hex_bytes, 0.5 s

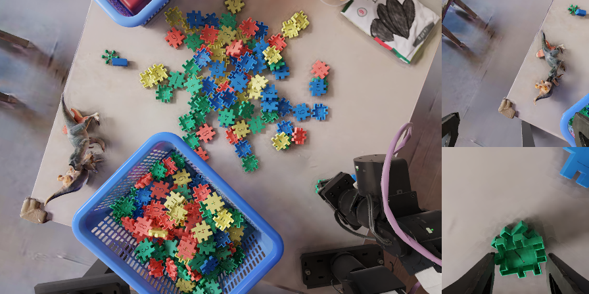R 284 522 -139, 0 100 -1, 67 -1 -74, 39. L -369 237 -124, -6 88 47, 99 1 11, 90. Camera 550, 6 100 -6, 100 -6 0

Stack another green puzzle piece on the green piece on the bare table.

802803819800800800ADC800800800800800800000
